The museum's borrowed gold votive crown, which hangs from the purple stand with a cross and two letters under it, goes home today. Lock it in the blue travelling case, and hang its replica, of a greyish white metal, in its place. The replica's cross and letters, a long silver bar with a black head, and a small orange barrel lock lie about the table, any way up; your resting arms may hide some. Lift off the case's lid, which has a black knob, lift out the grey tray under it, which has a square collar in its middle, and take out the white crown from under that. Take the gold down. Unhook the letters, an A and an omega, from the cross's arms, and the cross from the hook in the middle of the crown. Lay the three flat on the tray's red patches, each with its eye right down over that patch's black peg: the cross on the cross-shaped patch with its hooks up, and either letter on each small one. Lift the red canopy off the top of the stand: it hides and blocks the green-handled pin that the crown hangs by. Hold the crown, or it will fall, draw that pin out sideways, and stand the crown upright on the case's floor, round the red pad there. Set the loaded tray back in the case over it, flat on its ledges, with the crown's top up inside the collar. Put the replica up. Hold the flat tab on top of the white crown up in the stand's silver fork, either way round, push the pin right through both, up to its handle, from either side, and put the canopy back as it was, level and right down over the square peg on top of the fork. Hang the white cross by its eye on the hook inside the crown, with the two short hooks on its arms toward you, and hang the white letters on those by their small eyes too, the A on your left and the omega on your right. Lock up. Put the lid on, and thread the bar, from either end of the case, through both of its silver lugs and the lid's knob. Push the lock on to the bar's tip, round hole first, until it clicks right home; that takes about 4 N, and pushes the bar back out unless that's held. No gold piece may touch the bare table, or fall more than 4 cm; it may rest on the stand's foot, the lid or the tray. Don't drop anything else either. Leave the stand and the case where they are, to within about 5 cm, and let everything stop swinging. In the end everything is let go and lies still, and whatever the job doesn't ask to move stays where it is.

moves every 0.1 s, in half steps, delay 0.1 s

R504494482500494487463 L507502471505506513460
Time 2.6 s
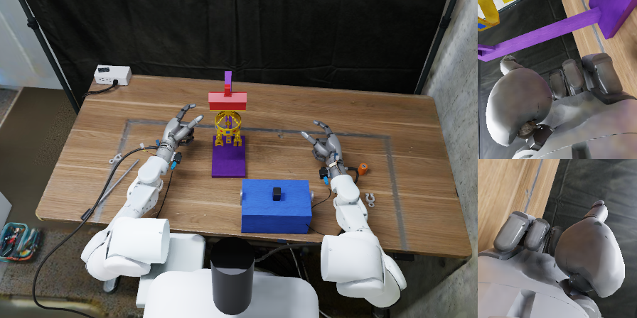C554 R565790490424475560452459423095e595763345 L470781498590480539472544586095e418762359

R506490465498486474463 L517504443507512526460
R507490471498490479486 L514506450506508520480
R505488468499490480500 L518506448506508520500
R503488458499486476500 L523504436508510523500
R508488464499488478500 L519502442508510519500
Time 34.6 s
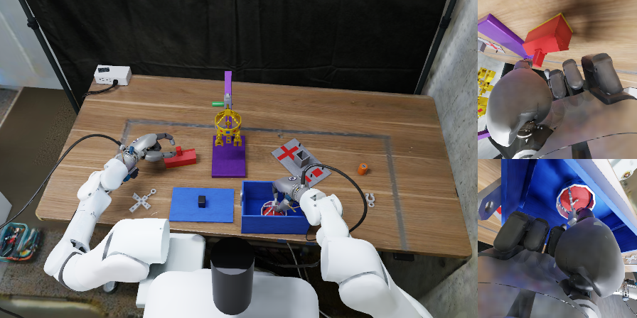C554 R536805424466594500498499400036e604759315 L445803478574564520476497597033e401753348

R494506497500498500465 L491492496
R497500499500500500485
R496500497500500500485
R495500498500500500485
R496500497
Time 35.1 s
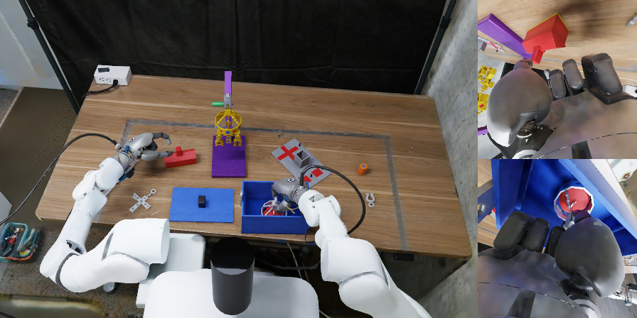C554 R535806424467594500498499400018e604759315 L443801477574565520476497597033e400751347

R496500497
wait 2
R497476499
R499450498
R501430506
R503426510
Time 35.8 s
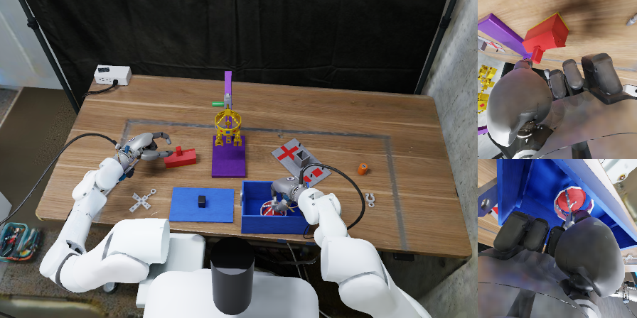C554 R534801422466594498498497400018e604759316 L443801477574564520476497597033e400751347

R503428510
R503428510
R503432510
R503442510e518490534
R500452509e521486532
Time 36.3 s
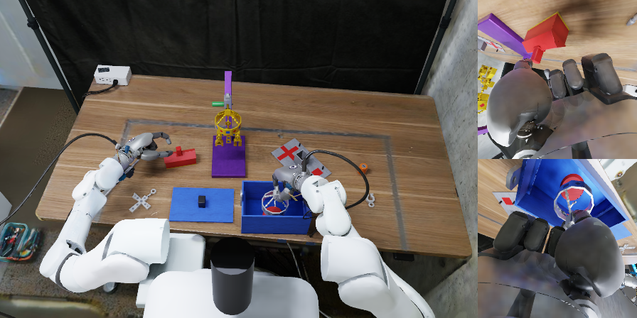C554 R534786422466594498498497400018e605759322 L443801477574564520476497597033e400751347

R501470506
R500476504
R502478504
R503476505e517484520
R504476507e523480522
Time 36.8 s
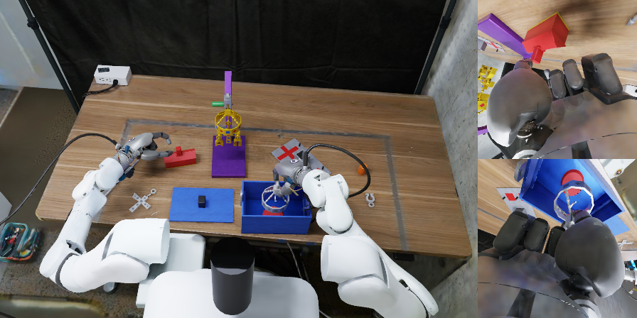C554 R534780422466594498498498400018e607757327 L443801477574564520476497597033e400751347

R501478506
R500480504
R500480504
R502484504e520480517
R502488504e521480514
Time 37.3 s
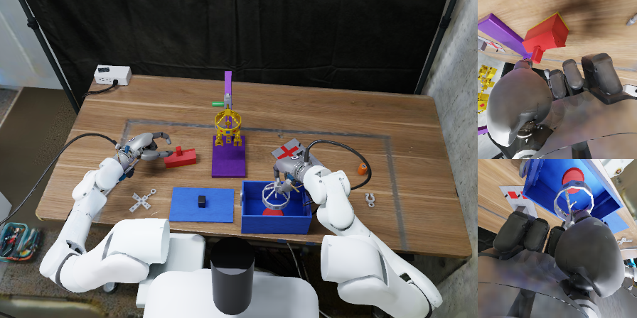C554 R534776423466594499498498400018e610755331 L443801477574564520476497597033e400751347

R502494504
R500496504
R500496504
R502496504
R502498504
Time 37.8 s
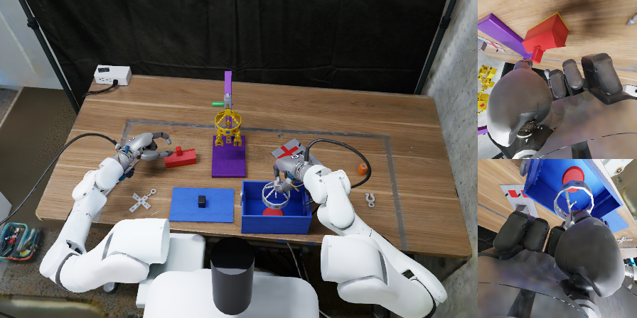C554 R534775423466594499498498400018e612753333 L443801477574564520476497597033e400751347

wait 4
R531476524501504502490
R560454550501508502490
R575454564504510498490
R569466558504508498490e536454522
R560478550502508499490e540452515
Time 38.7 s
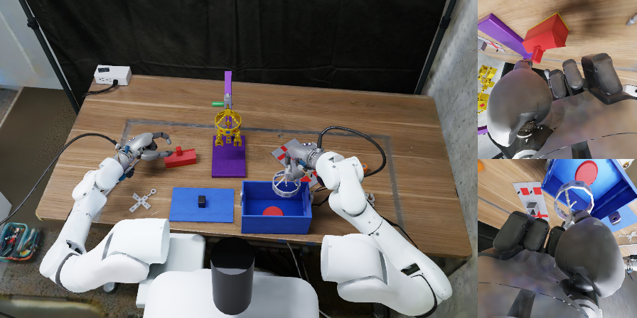C554 R544769431465594501495499400018e615750335 L443801477574564520476497597033e400751347

R569486545503510496490
R570494538502508499490
R570500533500508500490
R575510521500508500490e518476470
R576516512500508500490e518478457
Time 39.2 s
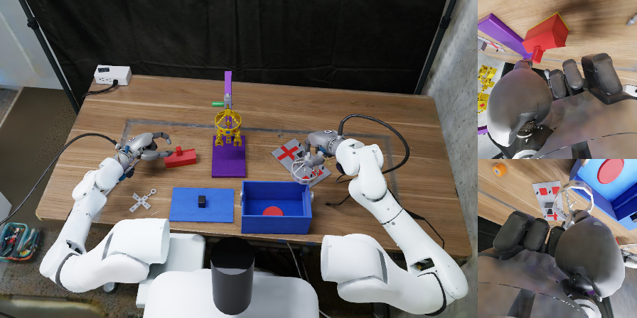C554 R559766441466594504489500401018e620743334 L443801477574564520476497597033e400751347

R579522503499508498490
R571532494498508501490
R565544486498508501490
R560550482498508501490
R551558480498508501490
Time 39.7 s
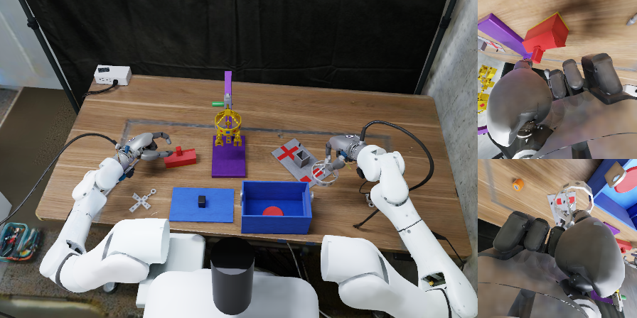C554 R576773441466594507484501401018e621741322 L443801477574564520476497597033e400751347

R540566477498508501490
R533572473498508501490
R528574472498506501490
R526576473498506501490
R523574474497506499490
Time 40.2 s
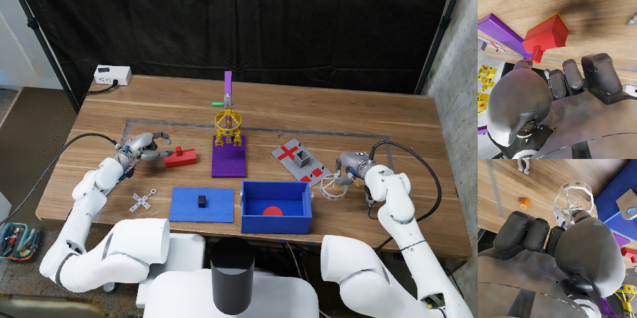C554 R585787436467594510478502402018e618744311 L443801477574564520476497597033e400751347

R512550480
R505544484496502502490
R503542489
R506548486
R502540487498502501490
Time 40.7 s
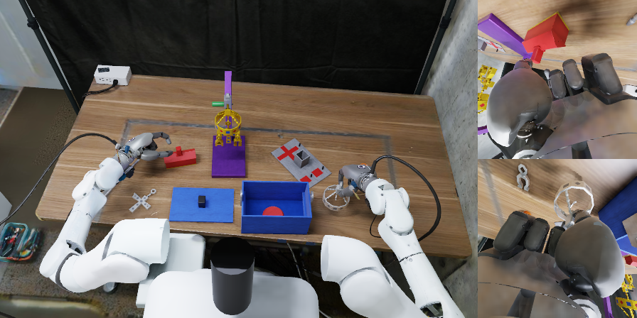C554 R588799433467594510475502403018e616745306 L443801477574564520476497597033e400751347

R502528490
R498524492
R500522496
R498522496
R498520496
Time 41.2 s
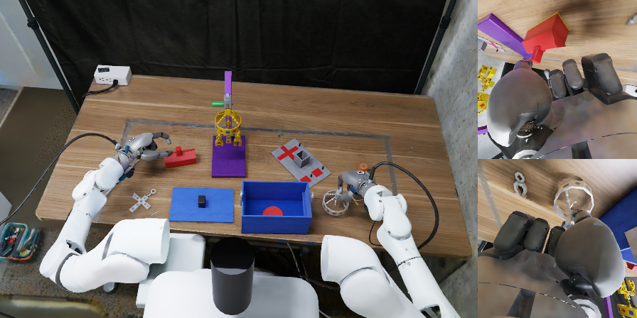C554 R588804432468594510475502403018e615746305 L443801477574564520476497597033e400751347

R498514496
R498516496
R498518496
R498514496
R497508499
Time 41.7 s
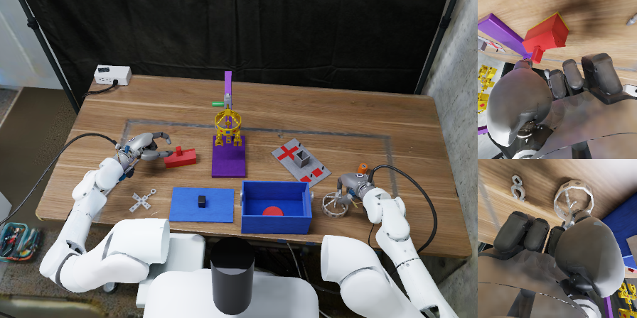C554 R588807432467594510475502403018e614746305 L443801477574564520476497597033e400751347

R497504499
R499504498
R499504498
R498504496
R498504496
R499502498
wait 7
R499502498500500500521
R499502498500500500521
R499502498500500500516
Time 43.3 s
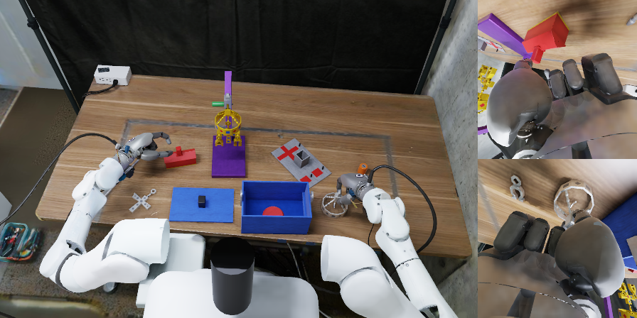C554 R588808432467594510475501403025e614746305 L443801477574564520476497597033e400751347

R504498503
R504496503
R502496504
hold
R511470499
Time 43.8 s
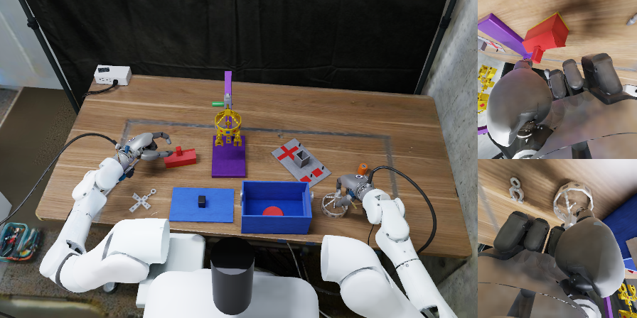C554 R588808432467594510475501403034e614746304 L443801477574564520476497597033e400751347

R520442496
R521430498504498495505
R516434501506496490505
R491452505510490481500
R474466511517484473500
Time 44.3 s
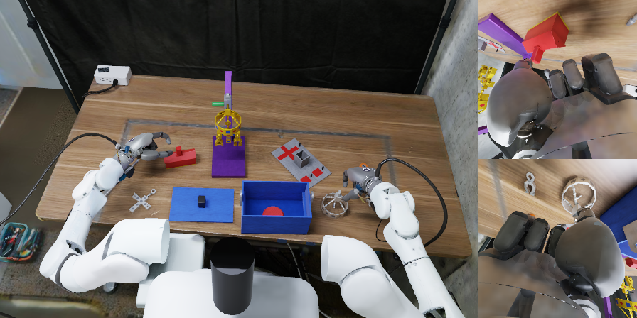C554 R592796431471595512476505403038e616743303 L443801477574564520476497597033e400751347

R453478514519480472500
R445484516516480471500
R440484518517480473500
R435482523519478472500
R433486524519476472500
